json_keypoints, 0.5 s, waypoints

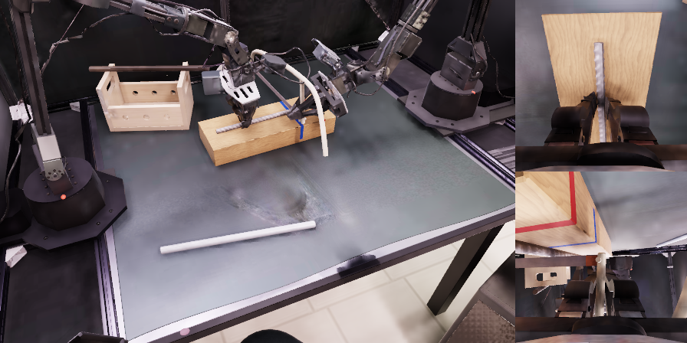R 41 -33 91, 10 92 -38, -99 14 7, 1. L 92 67 63, 0 -14 -99, 100 2 0, 9. Camera -619 305 596, 68 -26 -68, -36 -93 -1
{"right": {"points": [28.0, -143.9, 135.7, 51.1, -34.9, 89.9, 30.1, -31.9, 91.5]}, "left": {"points": [92.1, 83.2, 181.6, 107.0, 67.1, 62.7, 77.7, 66.6, 62.7]}}

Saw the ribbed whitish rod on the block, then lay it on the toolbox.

{"right": {"points": [-92.2, -144.6, 140.0, -69.9, -35.4, 94.5, -89.5, -32.3, 96.5]}, "left": {"points": [94.4, 80.9, 178.5, 104.9, 63.8, 59.7, 84.9, 63.4, 59.7]}}
